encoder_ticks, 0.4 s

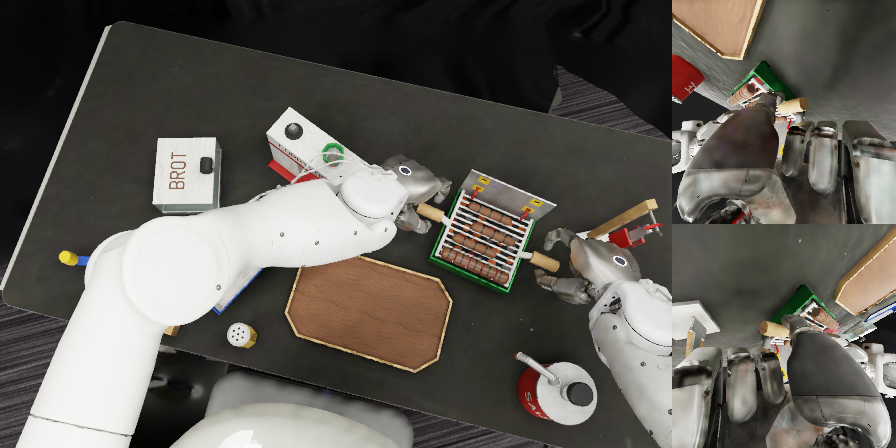R joints 91 -52 -37 76 -73 -5 -3, 539 -247 61, 4 34 -94, -99 10 0, 36, tips -43 -79 201, -40 -124 201, -17 -80 100, 3 -81 93, 21 -87 83. L joints 84 -7 -36 57 -55 -8 -12, 560 -36 62, -3 -34 -94, 100 -10 0, 36, tips -36 81 199, -36 127 200, -12 80 100, 8 81 93, 26 87 83. Camera 251 30 972, 25 9 -96, 33 -95 0
3079,1462,1629,2914,1217,1993,2013,36,-43,-79,201,-40,-124,201,-17,-80,100,3,-81,93,21,-87,83,3008,1965,1639,2694,1423,1953,1910,36,-36,81,199,-36,127,200,-12,80,100,8,81,93,26,87,83

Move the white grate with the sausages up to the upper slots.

3077,1464,1629,2911,1219,1993,2016,23,-41,-84,199,-38,-118,200,-17,-80,100,3,-81,93,21,-87,83,3009,1966,1638,2694,1421,1955,1912,23,-34,85,197,-34,121,198,-12,80,100,8,81,94,26,87,83
